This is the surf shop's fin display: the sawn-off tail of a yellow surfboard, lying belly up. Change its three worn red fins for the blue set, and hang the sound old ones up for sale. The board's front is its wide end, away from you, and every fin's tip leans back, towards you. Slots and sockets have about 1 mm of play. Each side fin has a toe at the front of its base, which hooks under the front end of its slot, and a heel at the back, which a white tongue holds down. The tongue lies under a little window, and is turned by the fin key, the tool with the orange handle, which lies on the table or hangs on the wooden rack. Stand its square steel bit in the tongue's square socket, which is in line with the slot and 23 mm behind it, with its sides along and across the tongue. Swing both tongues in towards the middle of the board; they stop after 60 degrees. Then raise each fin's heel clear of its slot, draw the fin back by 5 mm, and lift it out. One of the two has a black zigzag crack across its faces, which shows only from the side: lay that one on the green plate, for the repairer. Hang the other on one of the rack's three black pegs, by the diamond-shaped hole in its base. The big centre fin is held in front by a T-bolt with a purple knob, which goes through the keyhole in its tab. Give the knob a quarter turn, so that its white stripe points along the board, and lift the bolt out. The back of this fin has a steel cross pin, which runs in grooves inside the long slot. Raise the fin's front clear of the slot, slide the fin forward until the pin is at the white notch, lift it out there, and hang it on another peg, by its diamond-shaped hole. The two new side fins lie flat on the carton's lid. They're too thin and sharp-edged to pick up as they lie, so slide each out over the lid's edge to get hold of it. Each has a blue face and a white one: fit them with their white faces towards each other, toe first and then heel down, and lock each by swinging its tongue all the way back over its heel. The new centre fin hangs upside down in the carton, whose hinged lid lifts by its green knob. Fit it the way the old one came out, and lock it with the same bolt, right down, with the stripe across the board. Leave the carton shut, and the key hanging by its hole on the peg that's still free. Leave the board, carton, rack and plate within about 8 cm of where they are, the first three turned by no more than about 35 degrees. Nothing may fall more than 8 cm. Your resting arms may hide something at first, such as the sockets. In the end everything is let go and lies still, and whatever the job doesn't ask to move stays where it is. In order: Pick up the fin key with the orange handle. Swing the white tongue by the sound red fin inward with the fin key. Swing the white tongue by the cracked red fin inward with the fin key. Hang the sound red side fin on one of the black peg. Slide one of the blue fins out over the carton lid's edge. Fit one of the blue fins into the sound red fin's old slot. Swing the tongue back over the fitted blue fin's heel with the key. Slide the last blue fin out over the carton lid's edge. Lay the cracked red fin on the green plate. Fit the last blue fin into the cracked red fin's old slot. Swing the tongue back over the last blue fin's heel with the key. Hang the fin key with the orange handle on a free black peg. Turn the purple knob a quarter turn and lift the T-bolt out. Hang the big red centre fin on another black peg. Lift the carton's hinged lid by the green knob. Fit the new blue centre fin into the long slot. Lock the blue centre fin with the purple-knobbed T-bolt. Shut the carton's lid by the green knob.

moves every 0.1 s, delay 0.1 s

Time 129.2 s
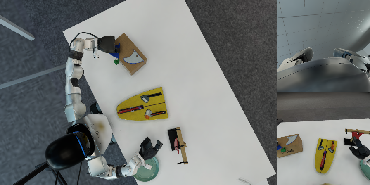C588 R521712195528428564585549518039e461735147 L463731320507600501597493476001e422699283

L495508498498500503505
L495507498498499503505
L495507498498499503505
L495507498498499503505
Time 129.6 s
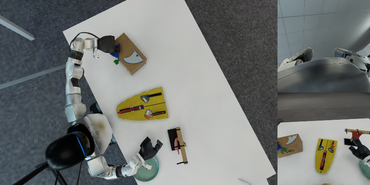C588 R521712195528428564585549518039e461735147 L463731320507600501597493475001e422699283

L495507498498499503505
L495507498498499503505
L495508498498499503505
L495508498497499503505
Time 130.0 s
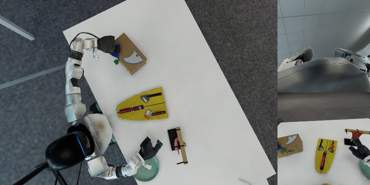C588 R521712195528428564585549518039e461735147 L463731320507600502597494476001e422699283

L495508498497499503505
L497505499498500502505
L498502499499500501505
L499500500500500500505
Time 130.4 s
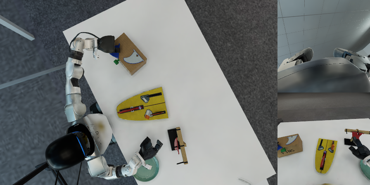C588 R521712195528428564585549518039e461735147 L463731320506600501597494476001e422699283

L500497500500500499505
L500494500499500499505
L499491500499500499505
L499482500499500499505
